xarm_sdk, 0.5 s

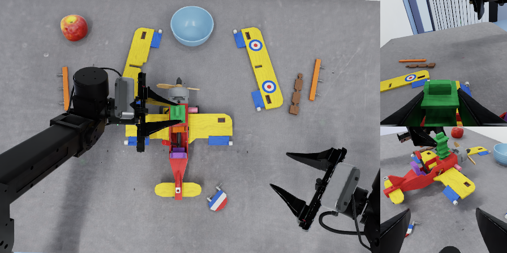R 260 -196 166, 50 78 -38, 84 -54 0, 72. L 389 24 145, 5 -98 -17, -98 -2 -19, 32. Camera 145 -8 766, 32 0 -95, 1 -100 0
right.set_servo_cartesian([260.0, -196.2, 165.7, -179.6, -67.7, 57.2])
right.set_gripper_position(665)
left.set_servo_cartesian([388.8, 24.2, 145.0, -131.1, -75.3, -136.9])
left.set_gripper_position(294)

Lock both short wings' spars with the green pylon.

right.set_servo_cartesian([259.8, -196.1, 165.5, -179.6, -67.7, 57.2])
right.set_gripper_position(672)
left.set_servo_cartesian([391.5, 24.9, 131.0, -130.3, -75.3, -137.6])
left.set_gripper_position(180)
